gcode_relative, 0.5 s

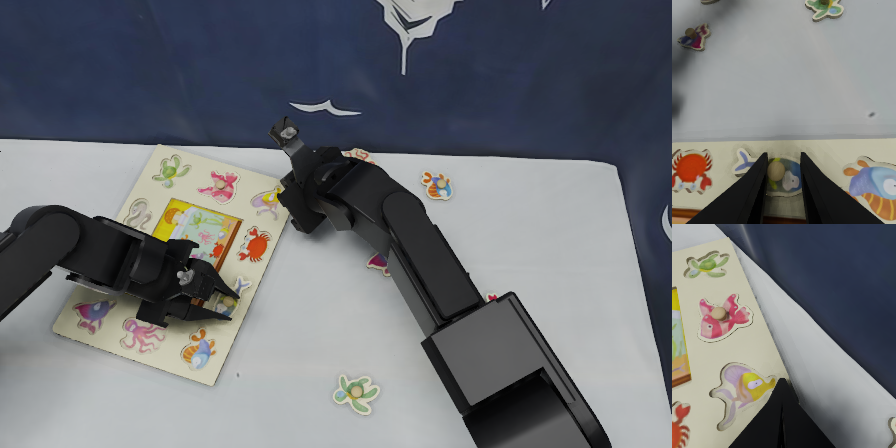R 544 59 22, 49 57 -66, 76 -65 0, 0. L 365 124 22, -7 -72 -69, -94 28 -20, 25. Camera 96 -21 747, 47 1 -88, 3 -100 0

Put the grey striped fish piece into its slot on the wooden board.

T2 G91 G1 X5.8 Y33.5 Z27.0 A-0.2 B0.3 C-0.2 S26.1
